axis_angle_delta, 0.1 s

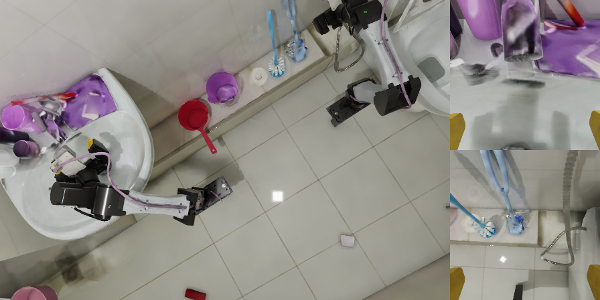R 276 -387 493, 53 1 -85, 4 -100 1, 94. L 274 510 729, 90 9 -43, 10 -99 1, 94. Camera -105 62 1665, 16 8 -98, -53 -83 -16

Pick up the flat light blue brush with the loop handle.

right position: 1.3 1.3 -2.3; rotation: 0.16 -0.95 0.26 7.9
left position: 0.4 -3.9 2.9; rotation: 0.12 -0.94 -0.31 5.6
